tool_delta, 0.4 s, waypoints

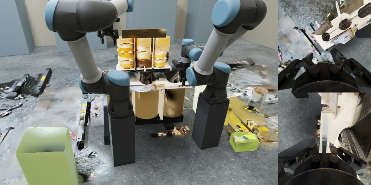R 317 612 1289, -1 100 3, -17 -3 99, 36. L -199 337 1283, -1 100 2, 90 1 -43, 85. Camera 653, 0 48 88, 100 0 0

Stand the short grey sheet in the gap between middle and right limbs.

R600498470449472497499 L500500500
